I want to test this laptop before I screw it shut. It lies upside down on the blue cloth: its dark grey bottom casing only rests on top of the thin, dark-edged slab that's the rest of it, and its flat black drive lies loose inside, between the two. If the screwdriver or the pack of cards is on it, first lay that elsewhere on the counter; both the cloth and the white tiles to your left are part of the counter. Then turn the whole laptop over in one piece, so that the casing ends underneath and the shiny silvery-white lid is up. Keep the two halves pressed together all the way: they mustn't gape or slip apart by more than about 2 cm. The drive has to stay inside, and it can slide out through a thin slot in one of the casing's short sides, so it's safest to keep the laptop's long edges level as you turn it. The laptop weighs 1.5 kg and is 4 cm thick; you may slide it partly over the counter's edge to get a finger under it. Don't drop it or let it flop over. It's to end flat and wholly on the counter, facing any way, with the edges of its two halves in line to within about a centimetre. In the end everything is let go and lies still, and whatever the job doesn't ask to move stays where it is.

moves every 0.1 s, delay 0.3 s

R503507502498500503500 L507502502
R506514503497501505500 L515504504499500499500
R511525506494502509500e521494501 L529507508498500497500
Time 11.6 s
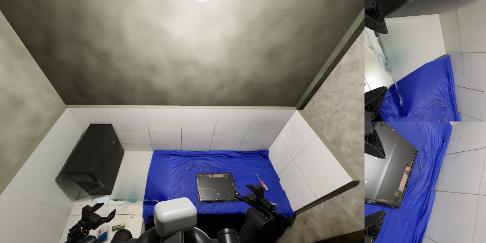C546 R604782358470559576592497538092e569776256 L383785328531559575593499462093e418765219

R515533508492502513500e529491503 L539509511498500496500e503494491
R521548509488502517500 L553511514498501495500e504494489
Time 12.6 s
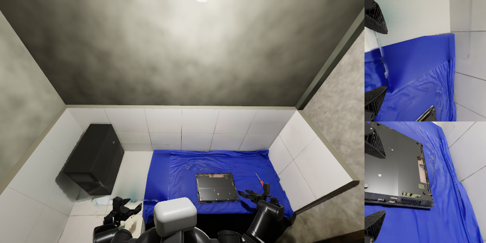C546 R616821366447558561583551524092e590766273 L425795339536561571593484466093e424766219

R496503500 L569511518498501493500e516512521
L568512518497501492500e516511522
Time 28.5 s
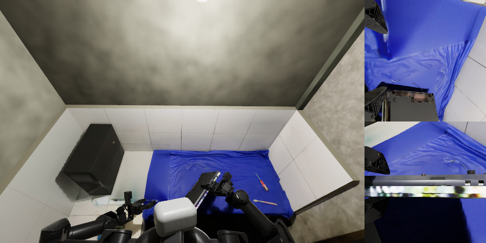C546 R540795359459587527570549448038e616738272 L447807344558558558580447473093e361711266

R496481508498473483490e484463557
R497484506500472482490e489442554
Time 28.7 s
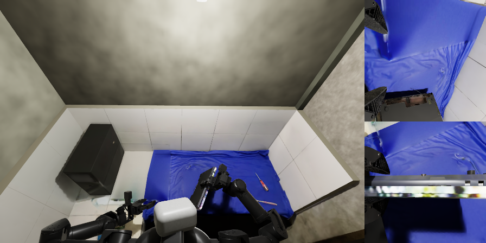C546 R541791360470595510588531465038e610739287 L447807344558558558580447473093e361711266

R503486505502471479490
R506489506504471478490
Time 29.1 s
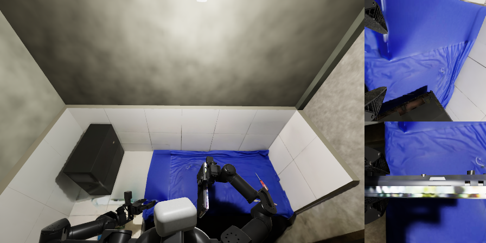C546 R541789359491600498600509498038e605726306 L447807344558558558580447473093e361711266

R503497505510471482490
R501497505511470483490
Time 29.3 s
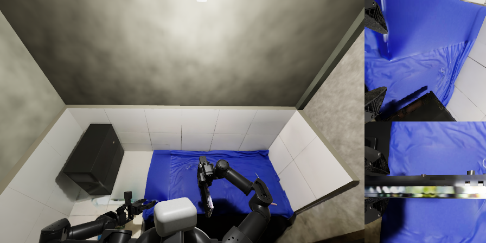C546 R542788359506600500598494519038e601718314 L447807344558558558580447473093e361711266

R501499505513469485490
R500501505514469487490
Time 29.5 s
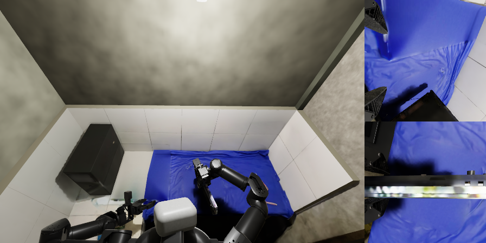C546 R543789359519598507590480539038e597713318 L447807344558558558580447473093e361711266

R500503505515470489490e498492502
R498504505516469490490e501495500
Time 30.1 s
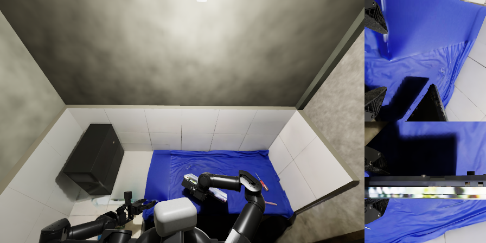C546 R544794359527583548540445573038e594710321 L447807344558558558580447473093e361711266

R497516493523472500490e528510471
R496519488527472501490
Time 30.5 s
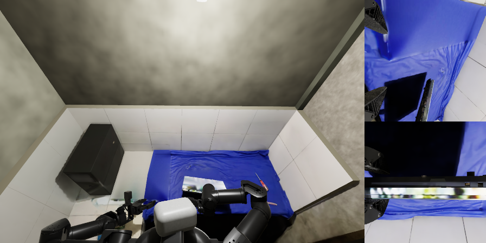C546 R545801358507568573507427568038e602717312 L447807344558558558580447473093e361711266

R495540436527496503490e494583449
R498541436519505502490
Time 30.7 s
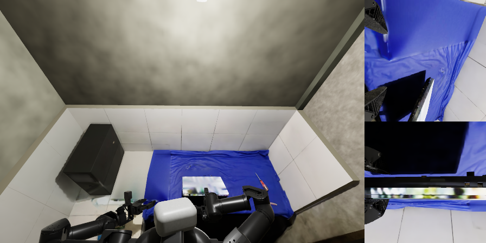C546 R545804358497556583498417555038e605721307 L447807344558558558580447473093e361711266

R497530457517508503490
R495517471521509503490e480555422
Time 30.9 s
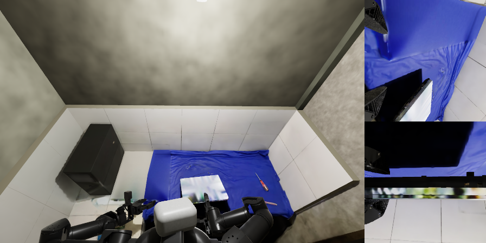C546 R544811348490536593496407536038e606734299 L447807344558558558580447473093e361711266

R497514482515507502490
R499511490510504501490
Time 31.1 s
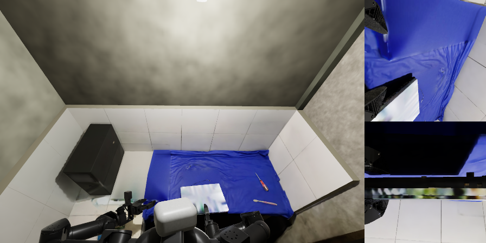C546 R544821335493528596497404528038e603749286 L447807344558558558580447473093e361711266

R499497503509501500490
R497488508508500501490
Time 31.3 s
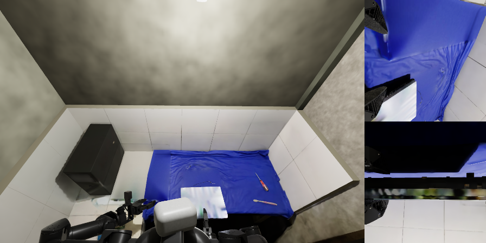C546 R542826329498517598499401517038e599759273 L447807344558558558580447473093e361711266

R497486508506500501490
R497486508506500501490
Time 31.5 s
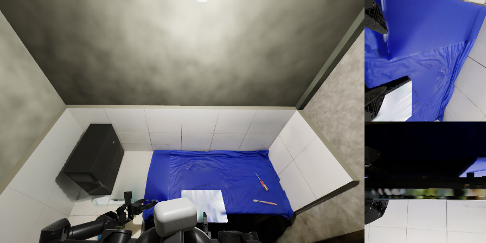C546 R543831327500515599499401515038e596762268 L447807344558558558580447473093e361711266

R496486508506500501490
R496486508506499501490
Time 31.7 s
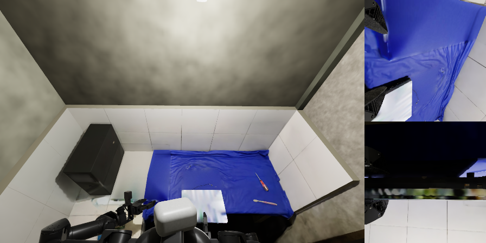C546 R543831327500514599499401514038e596763267 L447807344558558558580447473093e361711266

R496485508506499501490
R496485509506499501490
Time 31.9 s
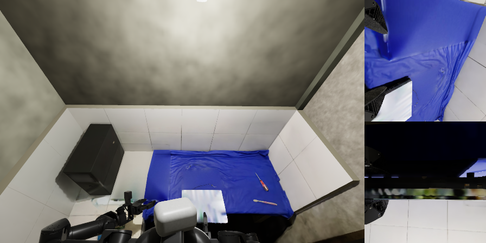C546 R543831327501514599499401514038e595763267 L447807344558558558580447473093e361711266

R496486509505500501490
R496486509505500501490
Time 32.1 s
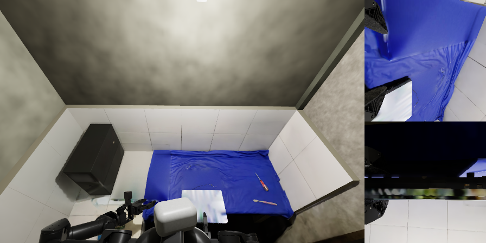C546 R543831326501513599499401513038e595763267 L447807344558558558580447473093e361711266

R496486509506500502490
R497487509506499502490
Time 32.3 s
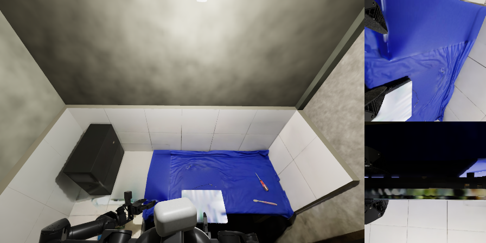C546 R543831326500513599499401513038e595763267 L447807344558558558580447473093e361711266

R497486508505499501490
R496486508505499501490
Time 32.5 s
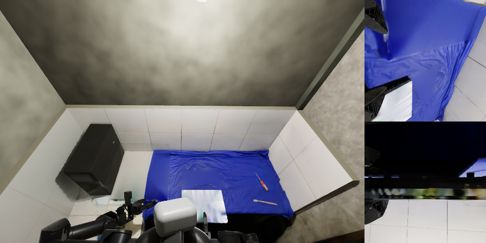C546 R543831327501513599499401513038e595763267 L447807344558558558580447473093e361711266

R496485509506500501490
R496486510506500501490
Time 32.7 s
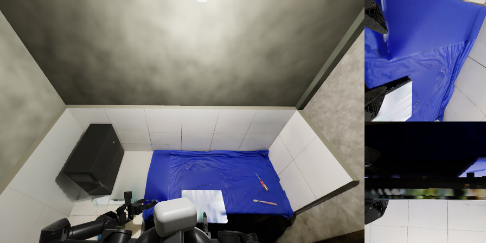C546 R543831326500514599499401514038e596763267 L447807344558558558580447473093e361711266

R496486509506500501490
R496486509506499501490
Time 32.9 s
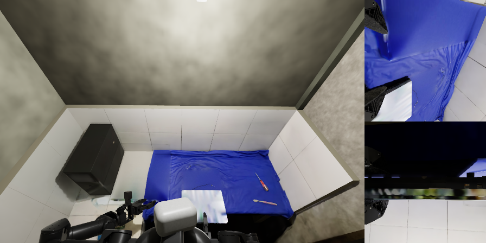C546 R543831326500514599499401514038e596763266 L447807344558558558580447473093e361711266

R496486509506499501490
R496490508507500501490
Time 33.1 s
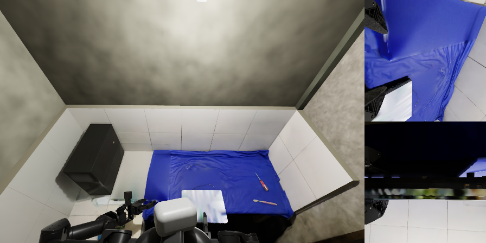C546 R543831326501514599499401514038e596763267 L447807344558558558580447473093e361711266

R497494508508500501490
R497498507508500501490
R497501506508499501490e491508485
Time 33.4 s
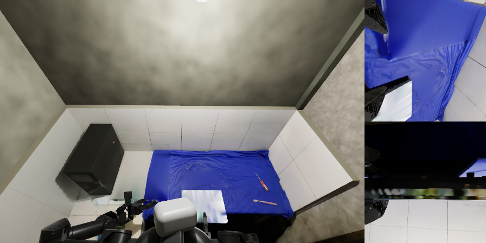C546 R543831327500513599499401513038e595763266 L447807344558558558580447473093e361711266

R497503506507499501490e490508483
R499505503506500500490
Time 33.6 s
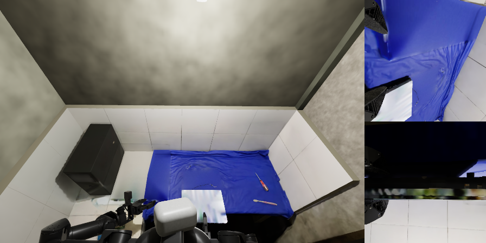C546 R543832327501511599500401511038e594764265 L447807344558558558580447473093e361711266

R499507503505501500490
R499508504505500500490
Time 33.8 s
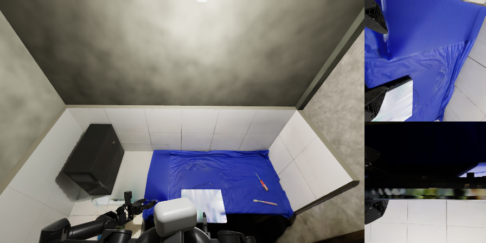C546 R543834327500507600500400507038e592766263 L447807344558558558580447473093e361711266

R499508503503500500490e489506485
R499507502e491505481
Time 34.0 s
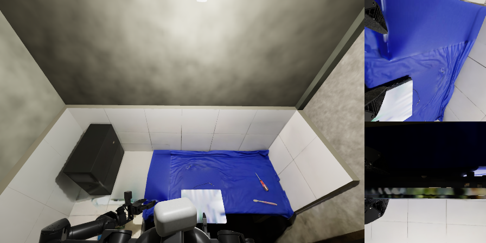C546 R542836327500504600500400504038e590767261 L447807344558558558580447473093e361711266

R501504499501501500533
R501503499500501500533
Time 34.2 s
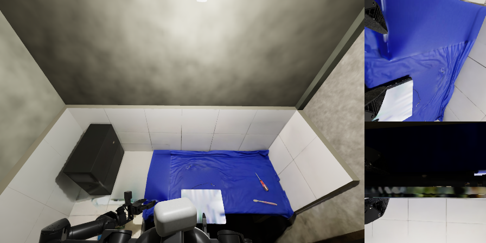C546 R542838328499501600500400501038e588768260 L447807344558558558580447473093e361711266

R501503499500500500530
R499501500500500501514
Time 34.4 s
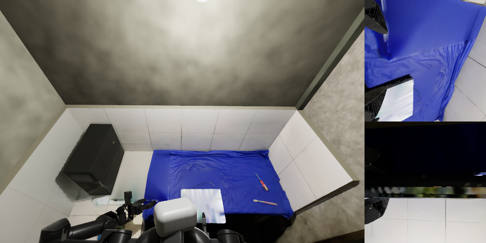C546 R542838329500500600500400500039e586769257 L447807344558558558580447473093e361711266

hold
hold
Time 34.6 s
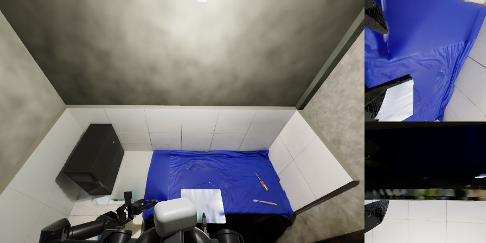C546 R542839328500500600500400500066e586769256 L447807344558558558580447473093e361711266

hold
hold
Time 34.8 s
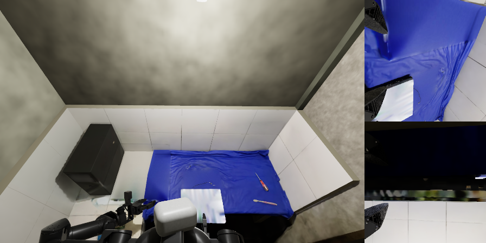C546 R542839328500500600500400500069e586769256 L447807344558558558580447473093e361711266

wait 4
R500500492
R501500484
R501501470
R501500460e497497464
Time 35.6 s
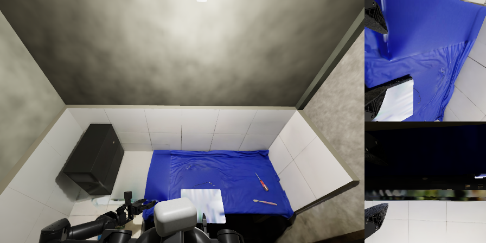C546 R542839328500500600500400500069e586769256 L447807344558558558580447473093e361711266

R501497459496500499500e504491459
R505495460492501499500
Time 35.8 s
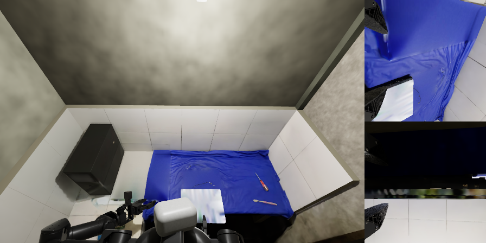C546 R542839324500499600501400499069e585769253 L447807344558558558580447473093e361711266

R503483483487501499500
R501475502482500499500e535475497
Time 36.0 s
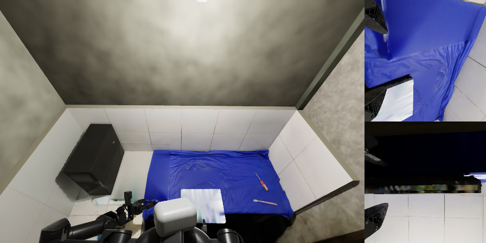C546 R541838316499500600501400500069e586768247 L447807344558558558580447473093e361711266

R498473509486500502500e528479501
R500480505490500501500
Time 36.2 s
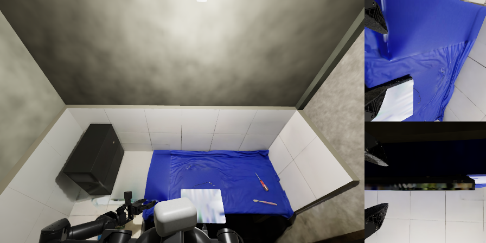C546 R542837310500507600499400507069e589765242 L447807344558558558580447473093e361711266

R500491506495500500500
R499496509
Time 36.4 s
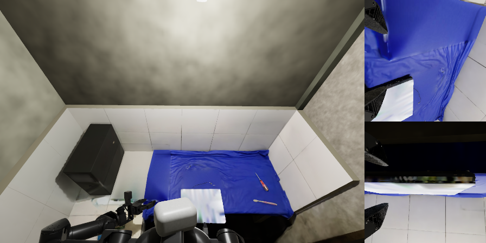C546 R542832311500520598499402520069e595761242 L447807344558558558580447473093e361711266

R500499510
R500499511
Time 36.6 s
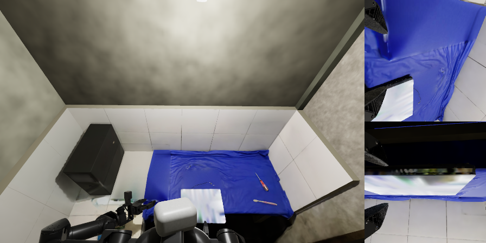C546 R542829312500526597500403526069e598759242 L447807344558558558580447473093e361711266

R500499511
R501500511
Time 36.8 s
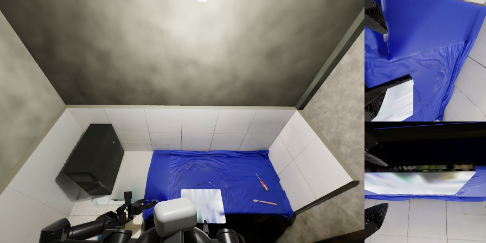C546 R542829313500526597500403526069e599758243 L447807344558558558580447473093e361711266

R501500511
R501499512
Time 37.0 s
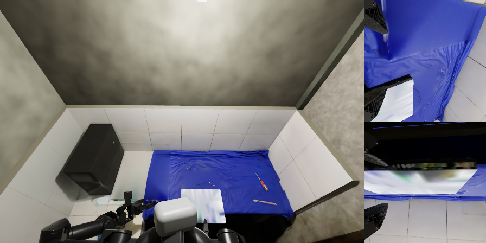C546 R542828315500526597501403526069e599759244 L447807344558558558580447473093e361711266

R501498516
R501498519
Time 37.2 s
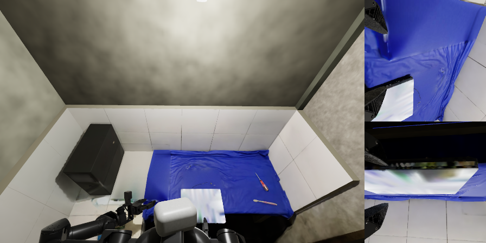C546 R542829317500527596501404527070e599759245 L447807344558558558580447473093e361711266

R501498521
R501498522e500501505
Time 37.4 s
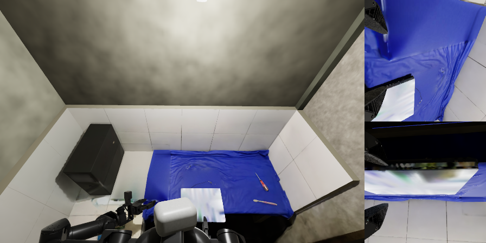C546 R542829319500527596501404527070e599759246 L447807344558558558580447473093e361711266

R502498522e500501504
R502497522
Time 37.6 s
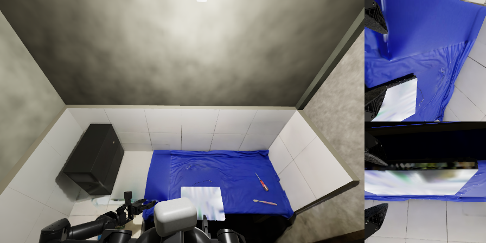C546 R542829322500527596501404527070e599760248 L447807344558558558580447473093e361711266

R501498521
R501497523
